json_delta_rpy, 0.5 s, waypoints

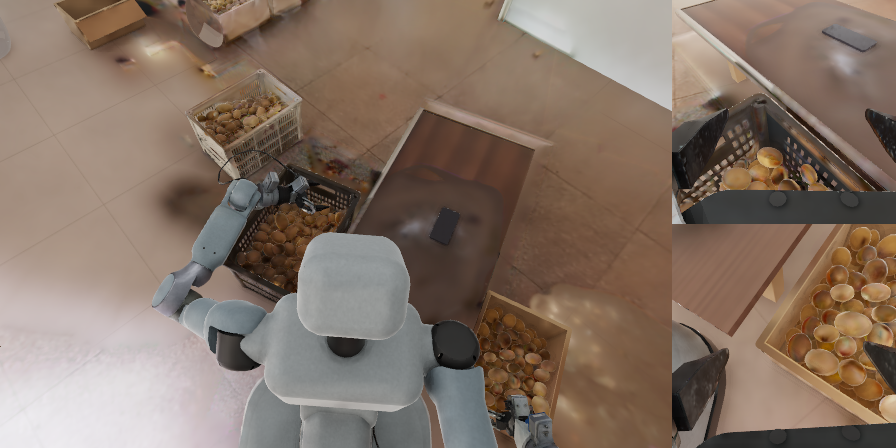R -34 -443 345, 58 12 -81, 18 -98 -1, 101. L 569 96 436, 37 -81 -45, -91 -42 1, 101. Camera -171 17 1520, 50 2 -86, 7 -100 1

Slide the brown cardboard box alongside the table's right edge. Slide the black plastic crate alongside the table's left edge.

{"done": true}
